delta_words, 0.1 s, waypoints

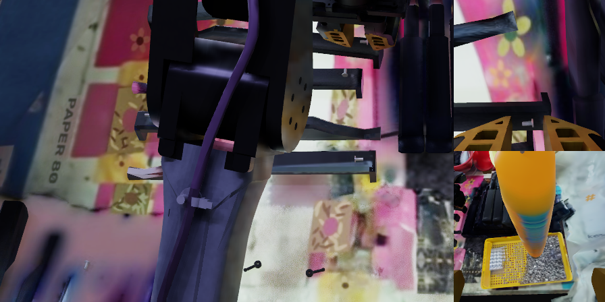R 254 402 271, 10 56 82, 99 1 -12, 93. L 20 675 602, 4 100 9, 96 -1 -29, 19. Camera 714, -15 81 57, 98 18 0

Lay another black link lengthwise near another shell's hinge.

R right 0 open 1 L right 1 up 40 near 9 tipaway 1 open 11
